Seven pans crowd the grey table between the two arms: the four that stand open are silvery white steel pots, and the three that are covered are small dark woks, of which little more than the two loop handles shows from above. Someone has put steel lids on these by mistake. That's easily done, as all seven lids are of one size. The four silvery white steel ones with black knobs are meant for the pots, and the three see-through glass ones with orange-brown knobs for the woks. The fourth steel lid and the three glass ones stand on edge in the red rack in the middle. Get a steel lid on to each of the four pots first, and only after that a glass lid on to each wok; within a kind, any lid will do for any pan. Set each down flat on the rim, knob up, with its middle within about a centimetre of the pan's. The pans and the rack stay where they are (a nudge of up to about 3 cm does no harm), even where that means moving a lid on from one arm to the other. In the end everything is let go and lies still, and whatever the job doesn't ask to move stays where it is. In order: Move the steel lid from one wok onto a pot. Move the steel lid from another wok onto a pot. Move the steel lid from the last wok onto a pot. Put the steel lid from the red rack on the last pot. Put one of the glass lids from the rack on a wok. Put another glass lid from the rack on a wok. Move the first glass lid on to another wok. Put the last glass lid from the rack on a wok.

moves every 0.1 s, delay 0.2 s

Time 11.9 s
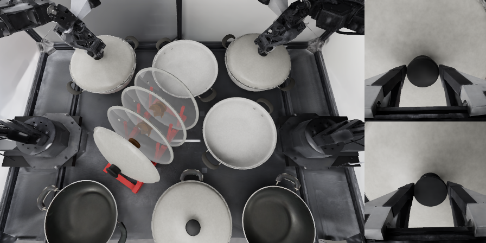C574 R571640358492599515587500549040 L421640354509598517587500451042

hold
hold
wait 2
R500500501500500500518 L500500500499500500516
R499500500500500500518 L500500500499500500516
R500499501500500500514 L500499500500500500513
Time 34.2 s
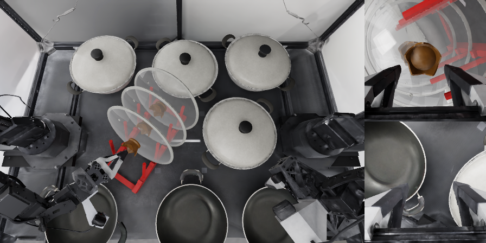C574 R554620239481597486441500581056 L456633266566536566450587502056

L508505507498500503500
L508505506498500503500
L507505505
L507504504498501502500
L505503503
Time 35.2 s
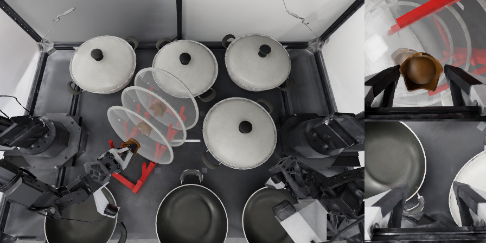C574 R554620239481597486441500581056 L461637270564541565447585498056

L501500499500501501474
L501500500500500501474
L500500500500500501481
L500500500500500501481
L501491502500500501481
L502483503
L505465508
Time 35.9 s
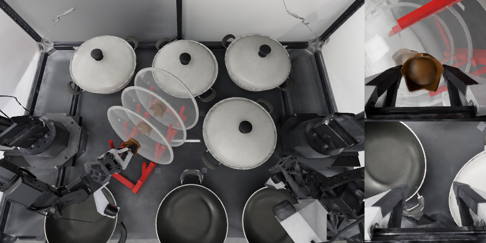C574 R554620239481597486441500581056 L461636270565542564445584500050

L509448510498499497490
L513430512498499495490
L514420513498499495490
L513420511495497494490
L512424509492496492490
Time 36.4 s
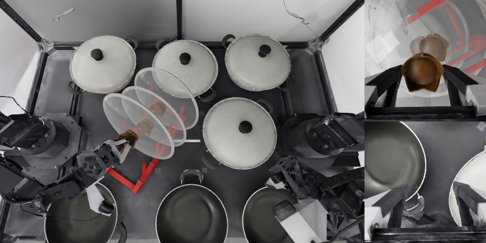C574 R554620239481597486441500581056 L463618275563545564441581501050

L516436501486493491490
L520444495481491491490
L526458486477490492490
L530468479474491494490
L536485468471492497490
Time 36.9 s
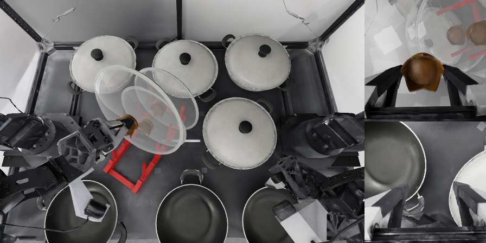C574 R554620239481597486441500581056 L469596275559554560448582477050

L541495460468492499490
L545508452466491502490
L548516448465491504490
L548522446466491505490
L547525447466491505490
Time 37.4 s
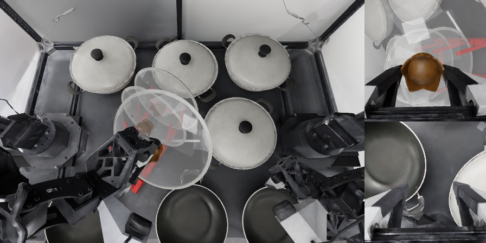C574 R554620239481597486441500581056 L486601257547581536450558436050

L544529449468490506490
L541532451469490507490
L534535456473491507490
L528534460476492506490
L515531466485494505490
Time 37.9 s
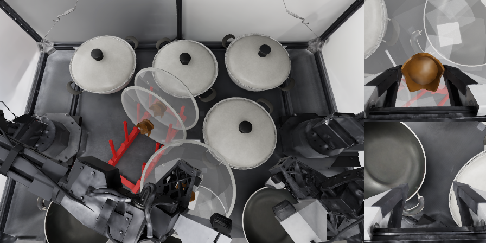C574 R554620239481597486441500581056 L502622236528596502455515412050

L505528471492496504490
L500516477496498502490
L498507479498500499490
L499496483498501498490
L500489488498501497490
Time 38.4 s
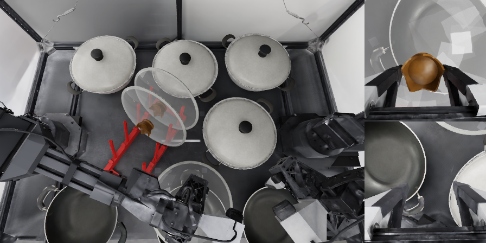C574 R554620239481597486441500581056 L505640228517598494461501408050

L501486493498500496490
L502484493498500496490
L502484494498500496490
L502484494498500496490
L503484495498500496490
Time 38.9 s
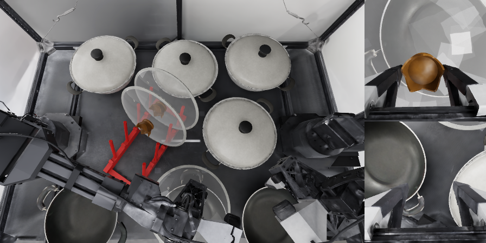C574 R554620239481597486441500581056 L504641226517598494461501408050

L502485495498500497490
L502486496499500497490
L502488498499500497490
L501492499
L501497500
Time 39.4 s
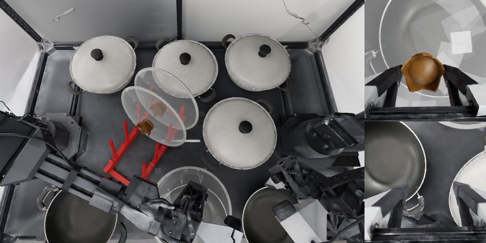C574 R554620239481597486441500581056 L504639225519598492461500408050

hold
hold
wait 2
L500501496
L501502492
L502505484
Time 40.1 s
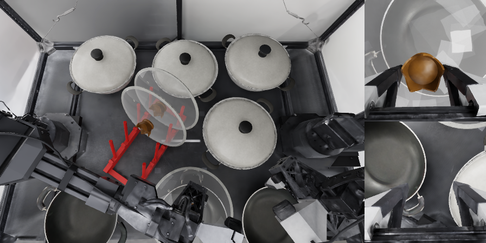C574 R554620239481597486441500581056 L505637225520598492461500408050

L501511478
L500520476
L500527478502501503490
L500529486502501502490
L500530495
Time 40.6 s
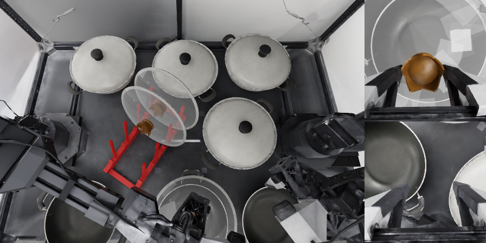C574 R554620239481597486441500581056 L506638216522597491461500408050

L500526500
L498527503502499503490
L497524503502499504490
L497522504503500504490
L496519504502499504490
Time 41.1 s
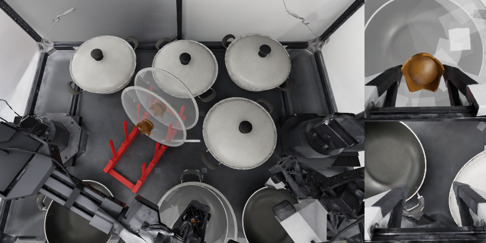C574 R554620239481597486441500581056 L507641214523597490460501408050

L496518504502499504490
L496517504502500504490
L497517504502500504490
L497514503502500503490
L498509503
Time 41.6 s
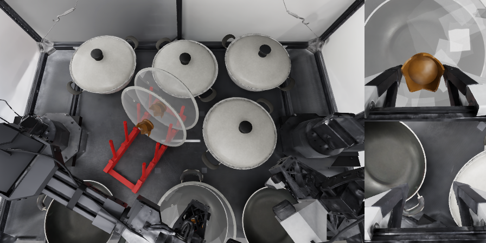C574 R554620239481597486441500581056 L507644214522597491460501408050

L499504503
L500502501
hold
hold
hold
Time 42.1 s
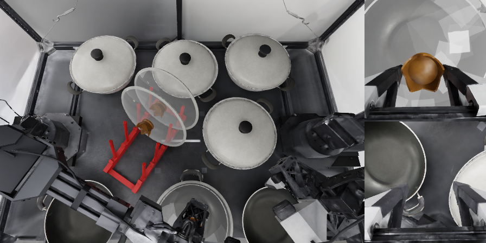C574 R554620239481597486441500581056 L506646215520598493460501408050

hold
hold
L500499500500500500514
L501499500500500500507
L501499500500500500506
hold
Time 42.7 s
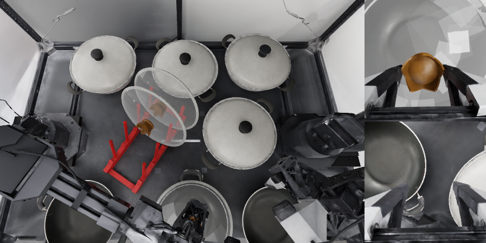C574 R554620239481597486441500581056 L506646215520598493460501408055

hold
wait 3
L498492501
L496483502
L491470504500499500500
L489457506501499498500
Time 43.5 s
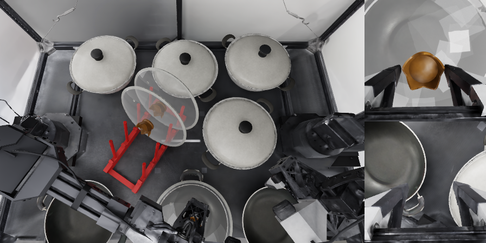C574 R554620239481597486441500581056 L505646215518598493460501408056

R492501497 L481457513506497497500
R483502493501501501500 L473465519512494497500
R467502485500503502500 L457478530521491496500
R455502480499504502500 L445486537528490495500
R441502475498505504500 L440492545534492492500
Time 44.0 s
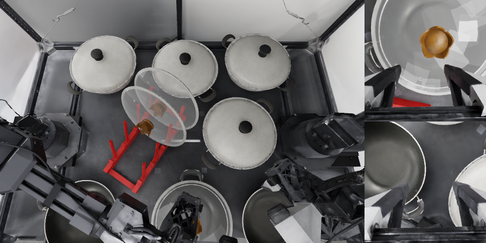C574 R549621236480597487441499581056 L497632224521597509469515406056

R433503472497505505500 L439496551537494489500
R431504470496505506500 L441499555539497486500
R431505470495505507500 L443500556539501484500
R440506475495504507500 L451500556538506482500
R449507480496503506500 L458500556538509481500
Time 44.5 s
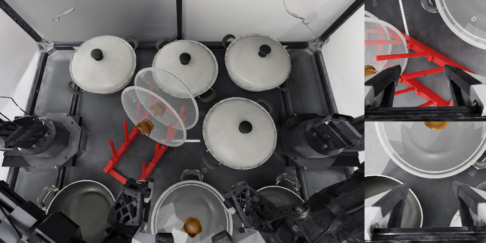C574 R522624223474595484447499585056 L472629246533574558486565425056

R466513487498502503500 L471502556534511481500
R479517493 L482503556531512482500
R490519497 L496506550522510489500
R494517500500501500500 L506509545514508495500
R498510502 L511511536506504499500
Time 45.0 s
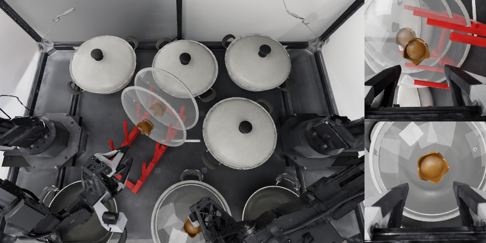C574 R508632216470594482449500586056 L461629269557530576500593463056

R500505504 L511512528502501501500
R501500503 L505509515
R501499503 L500506508
R501498503 L497505504
R501498503 L496505503
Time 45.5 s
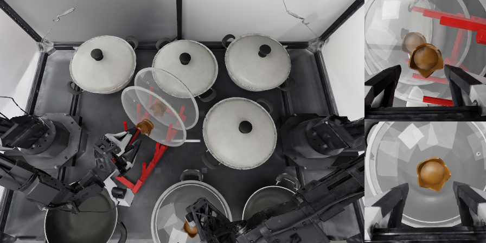C574 R507635216471594483449500586056 L466631278559528575500594465056

R501499503 L496505504
R501497502 L496505503
R500497502 L497504502
R500495501 L498503501
R500495501 L499502501
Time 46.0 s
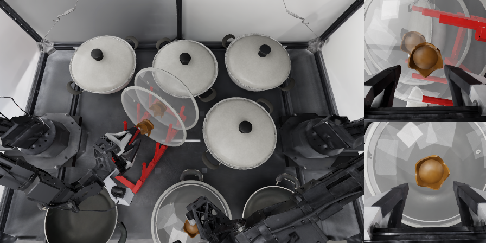C574 R507636217471594484449500586056 L465632279560527575500594466056

R500496500
R500497500
hold
hold
hold
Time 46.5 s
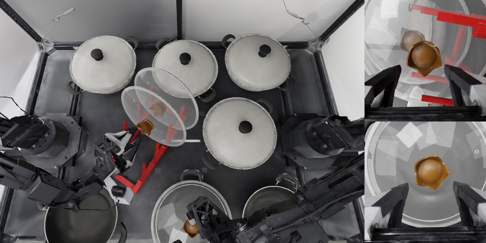C574 R507635217470594483449500586056 L465633279559527576499594467056

hold
R499501499 L501501501
R499504499 L502501502
R497506499 L504503503499500501500
R496510499 L505504506498500501500
R495513499 L507505508498500502500
R495518499 L508505509498501502500
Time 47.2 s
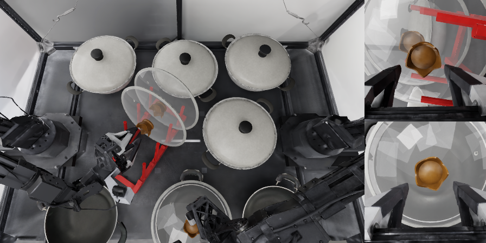C574 R507635216469593482449500586056 L466633280560528575499594466056

R496522498 L508505510498501502500
R496522497 L508505510498501502500
R496523497 L507504509
R496523497 L506503508499500502500
R497522498 L505503505
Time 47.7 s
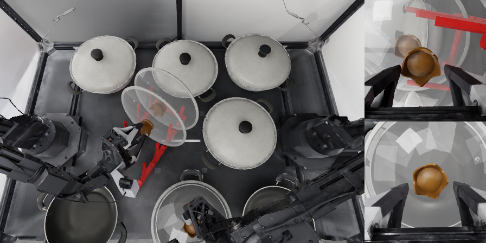C574 R504639216469593482450500586056 L469635284560531574497593463056

R497520498 L504502504499500501500
R498517499 L503500502
R499516500 L503500501
R500513500 L502500501
R500512500
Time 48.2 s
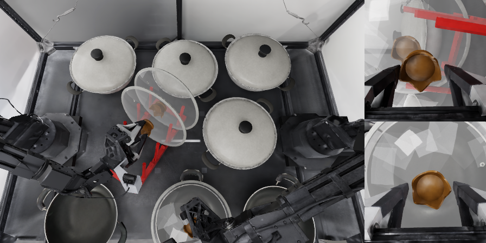C574 R503643215469593482450500586056 L470636285560532574496593463056

R501511500
R501510500
R501510500
R501510500
R501507500
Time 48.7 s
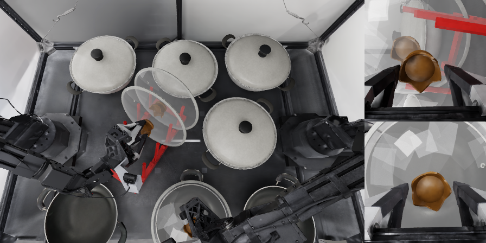C574 R503644215469593482450500586056 L470636285559533574495593463056

R501504500
R501503500
hold
hold
hold
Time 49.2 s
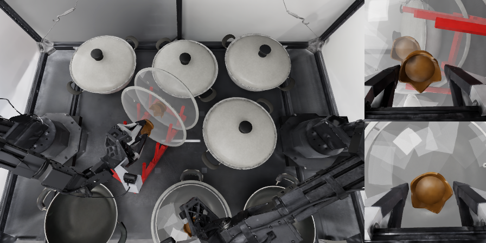C574 R503646215470594483450500586056 L470636285559533574495593463056

hold
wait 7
R500499499499500500474 L500500500500501501474
R499499500499500500474 L500500500500500501474
R500499500500500500481 L499501500499500501481
R500499500500500500480 L500501499499500500481
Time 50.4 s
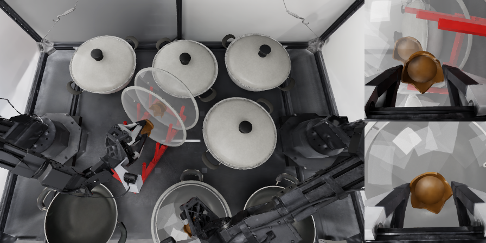C574 R503646215470594483449500586051 L470636285559532574496593463050

R500490500500500500480 L501492501500500500481
R500482500 L502483503
R500467500 L505463507
R498452498 L509444512
R503448495498497504490 L511428516499499496490
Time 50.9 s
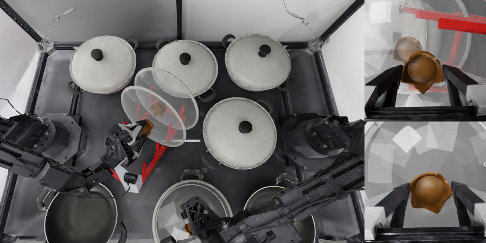C574 R505646216474595485450500586051 L470633286559535573491593463050

R511449495497495505490 L512421517499499496490
R530458494497490505490 L508423513498499495490
R547465492498485504490 L504427509496499494490
R565473492498480504490 L498441500493501495490
R575477492497477504490 L493450492490501495490
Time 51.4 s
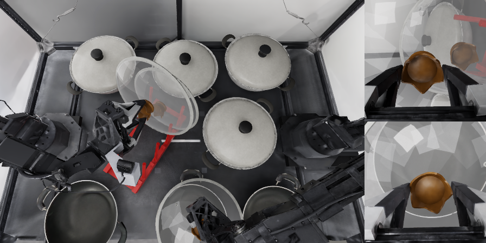C574 R513634216475595483441499581051 L474605291559536572492592461050

R578482493496476505490 L487466478485504499490
R577485494495476505490 L484476465481508503490
R567492495495480505490 L477491448477514509490
R557497496495483504490 L473502437475518514490
R542510496498490501490 L468515432476520518490
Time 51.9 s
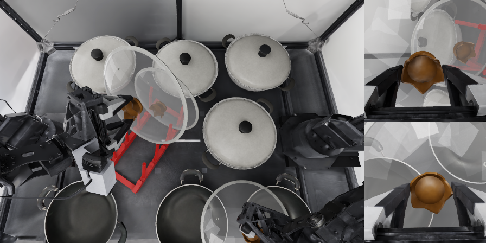C574 R546629215479594472417498556051 L468595281561556557483579441050

R532519495500494499490 L467522432478521520490
R522521495501497498490 L465529434481521522490
R516518497501499499490 L465531437482521523490
R508510497 L464535440484519523490
R504505497 L463541441485518524490
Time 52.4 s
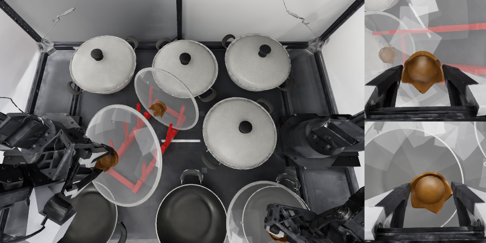C574 R560637214484594470412499547051 L452608253546587516442544432050

R501501497 L460548445487515525490
R500500497 L459553450488512525490
R500500497 L462551459492507520490
R500500497 L464548465496504515490
R501500497 L472536475498503508490
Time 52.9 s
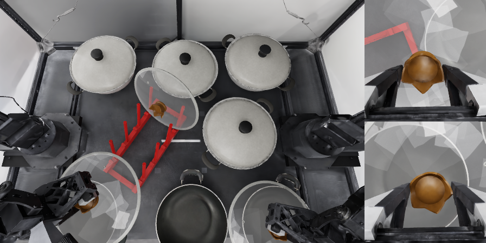C574 R560638214483594470412499547051 L436628231514599492420506440050

R500499497 L478526482500502504490
R499499499 L488514490
L494507495
L498503498
R499499499 L498502499
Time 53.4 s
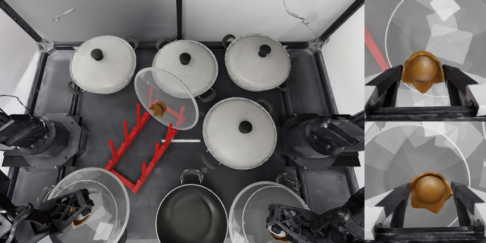C574 R561638214484594470412499547051 L428638224507599491419500442050

L498502499
L498501499
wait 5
R503499499 L497500497
R507500499 L494501495
R516502499 L488502490
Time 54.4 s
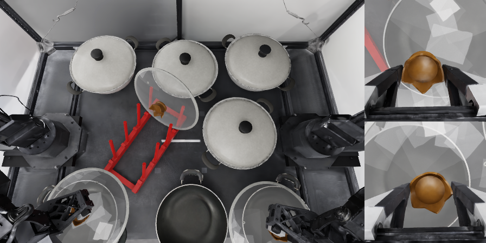C574 R561638214484594470412499547051 L428638223506599491419500442050

R523503499501499500490 L484504487501500501490
R526508501 L482509486
R525511502 L483512487
R517515503 L490515493
R509517504 L496516497
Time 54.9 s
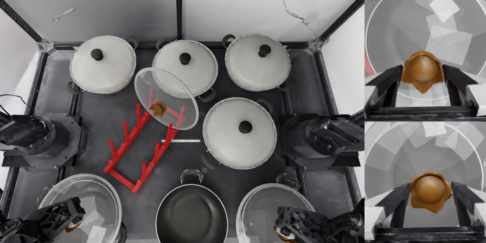C574 R568640212484594471412499548051 L421641218505600492419499441050

R504515504 L501513500
R503514505 L502510501
R504512505 L502506501
R504509505 L502502501
R503507504 L501501501
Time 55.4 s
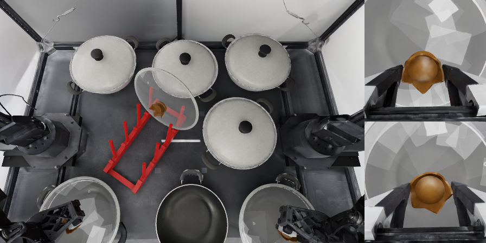C574 R570644212483594470412499547051 L420646217505600491418499442050

R503506504
R503506505 L501501502
R503505504 L502500502
R503505504
R502503502
R502502501
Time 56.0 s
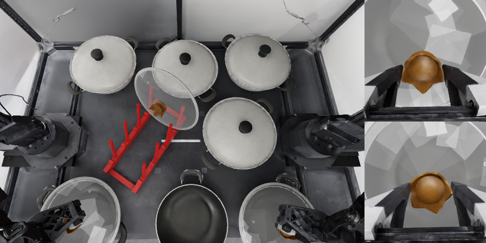C574 R570645213483594471412499547051 L420646217505599491418499442050

hold
hold
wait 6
R500500500500500500514 L500500499500500500514
R499500500500500500507 L500500499500500500507
R499500500500500500505 L500500499500500500506
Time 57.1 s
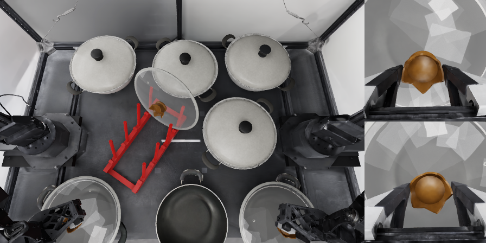C574 R571646213483594471412499547051 L420647217505600492419500442051

hold
hold
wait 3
R501493503 L500491500
R502486505 L499483501
R503473506 L500469503
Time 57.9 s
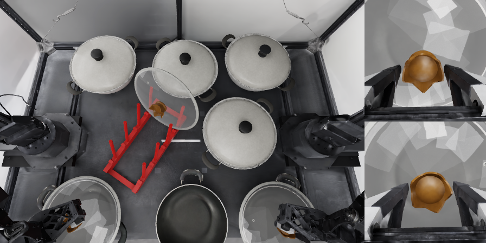C574 R571646214484595472412499547056 L420646218505600493419500442056

R502463506498500501500 L501459504499499498500
R501456503 L509459511501495494500
R499454500 L515464518504493490500
R498462498 L526473530509487485500
R499470498500500500500 L535478540513483480500
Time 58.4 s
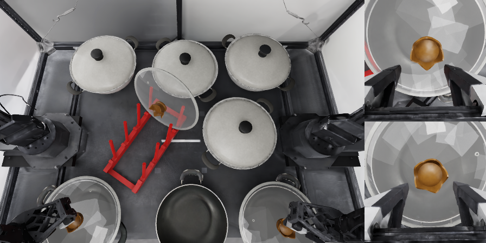C574 R572632216484595472412499547056 L422633222510599496421505439056

R499482499 L542485547516481476500
R499489499 L546488552519480474500
R499493498 L546494556522481473500
R499495498 L545497558524482473500
R499495498 L545498558525484472500
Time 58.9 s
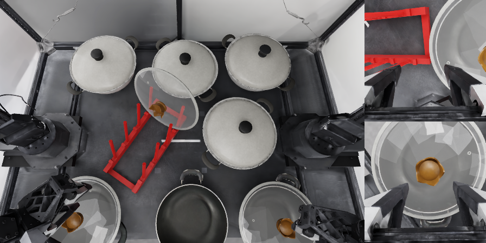C574 R572626216485595473412499547056 L439626241540588526451545426056

R499495498 L544498559527486472500
R499496499 L544499562529489475500
R499497499 L543500563530491477500
L541506565528492483500
L538511564526494489500
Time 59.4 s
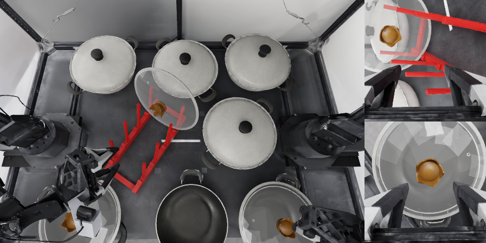C574 R572625215484595472412499547056 L458626267558549565492583444056

L532515557520495496500
L526517550515496501500
L519514535507499502500
L514510524502501502500
L508504512
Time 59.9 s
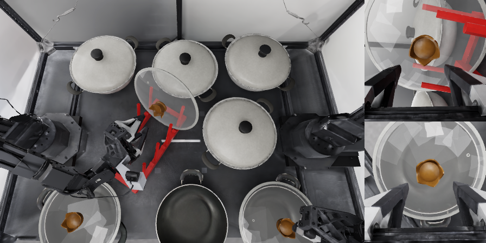C574 R572625215484595472412499547056 L472632291554526580500595468056

L503501505
L500500501
hold
hold
hold
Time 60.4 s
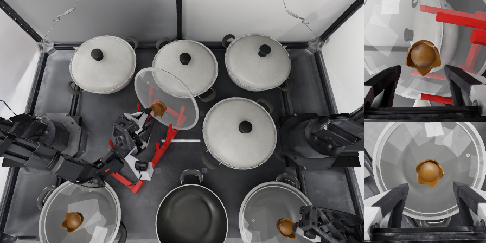C574 R572625215484595472412499547056 L474633294555527579499595468056

hold
L498500501
hold
hold
hold
